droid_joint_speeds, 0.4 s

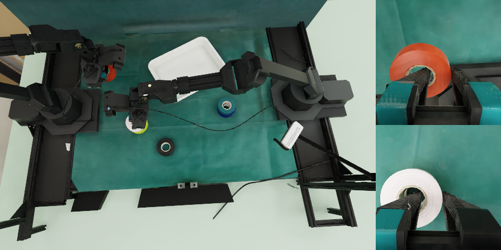R joints 4 58 -52 1 61 -3, -46 192 46, -5 39 -92, 99 10 -1, 25. L joints 26 -25 48 0 66 30, 89 287 120, -1 1 -100, -100 7 1, 25. Camera -315 -11 807, 28 -1 -96, -6 -100 -1

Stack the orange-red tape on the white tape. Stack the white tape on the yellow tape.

[0.00, 0.00, -0.01, 0.00, 0.01, 0.00, 0.38, 0.00, 0.00, 0.00, 0.00, 0.00, 0.00, 1.00]
